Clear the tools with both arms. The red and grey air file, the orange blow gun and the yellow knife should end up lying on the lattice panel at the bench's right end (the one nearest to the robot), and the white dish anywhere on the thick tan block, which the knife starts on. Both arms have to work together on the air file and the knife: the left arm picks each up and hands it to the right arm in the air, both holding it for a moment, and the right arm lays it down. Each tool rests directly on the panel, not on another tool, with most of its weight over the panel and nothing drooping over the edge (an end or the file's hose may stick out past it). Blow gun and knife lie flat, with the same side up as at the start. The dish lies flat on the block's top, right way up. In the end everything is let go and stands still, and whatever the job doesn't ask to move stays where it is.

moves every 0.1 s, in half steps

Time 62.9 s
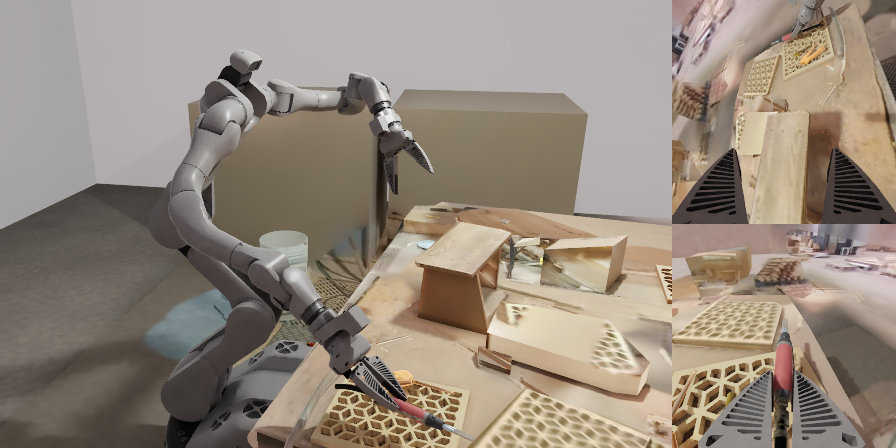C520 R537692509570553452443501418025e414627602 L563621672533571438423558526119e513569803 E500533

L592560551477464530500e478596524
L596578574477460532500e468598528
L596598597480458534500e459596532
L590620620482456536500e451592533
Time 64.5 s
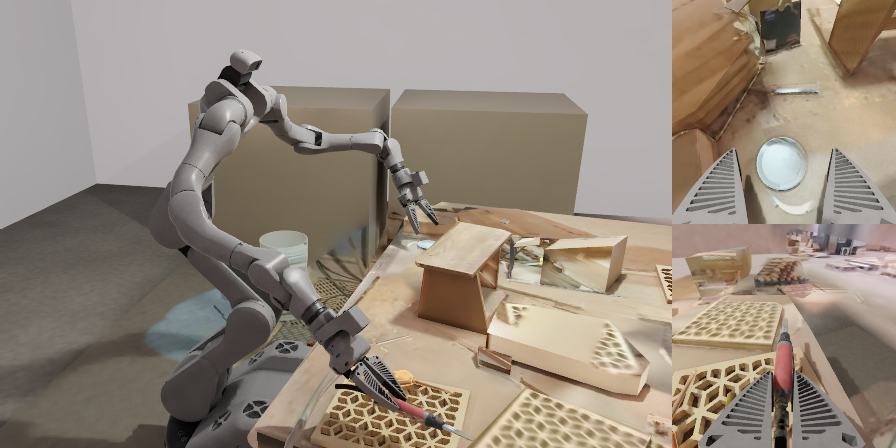C520 R537692509570553452443501418025e414627602 L590697779544581462434500425119e473609825 E500533

L487520521e491502504
L495508505
hold
hold
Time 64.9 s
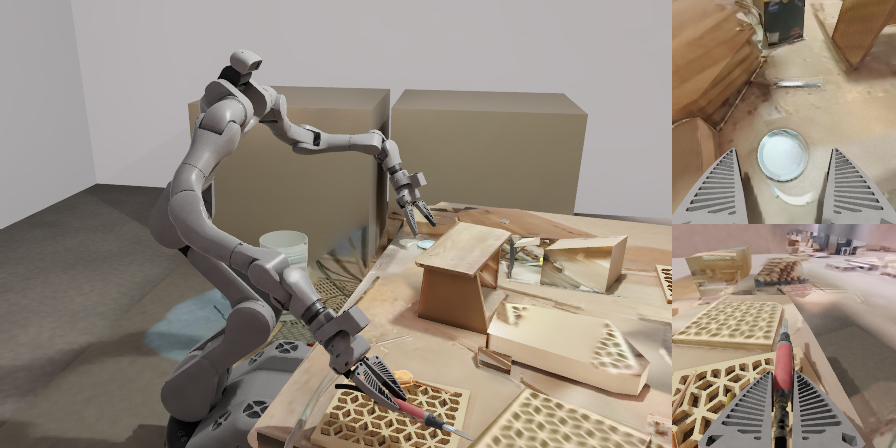C520 R537692509570553452443501418025e414627602 L589699781544581462435500424119e472609825 E500533

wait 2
R498512500 L504512499500500500492
R496524503 L506524497500500500492
R498524502 L506526499
R500522500 L506524501
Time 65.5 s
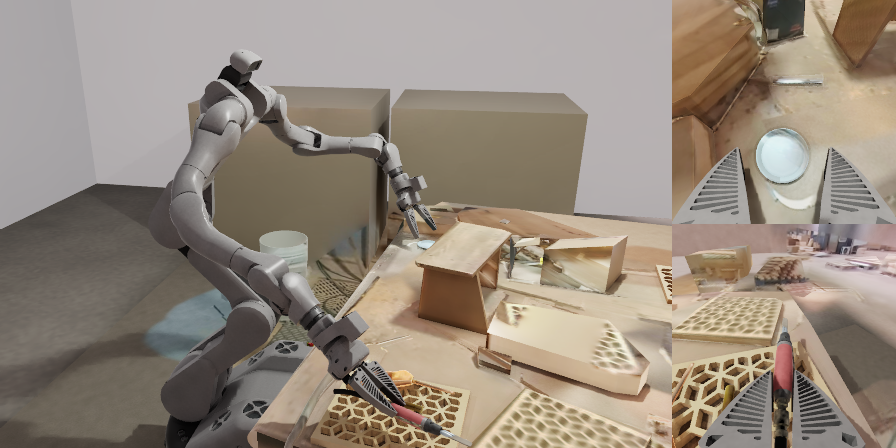C520 R536696509570553452443501418025e414628603 L590702780544581462435499424110e473611824 E500533

R500524500 L506528501
R500522502 L506526499
R504520499 L506526499
R506524497 L506528499
